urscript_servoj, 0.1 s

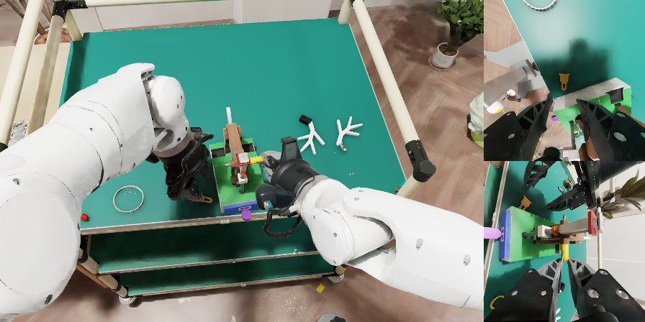R joints -27 -40 1 -105 -1 33 8, 547 -69 123, 77 36 -53, 55 5 83, 12. L joints -8 -90 65 -42 104 7 60, 528 46 68, -7 -27 -96, 96 -29 1, 41. Camera 179 6 746, 51 -5 -86, -9 -100 1
servoj([-0.4684, -0.7005, 0.0174, -1.8246, -0.0235, 0.5744, 0.1362]) # right
rq_move(220) # right
servoj([-0.1336, -1.5629, 1.1374, -0.7364, 1.8235, 0.1140, 1.0427]) # left
rq_move(132) # left

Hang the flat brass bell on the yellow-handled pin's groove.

rq_move(255) # right
servoj([-0.1200, -1.5726, 1.1472, -0.7197, 1.8359, 0.1235, 1.0457]) # left
rq_move(130) # left
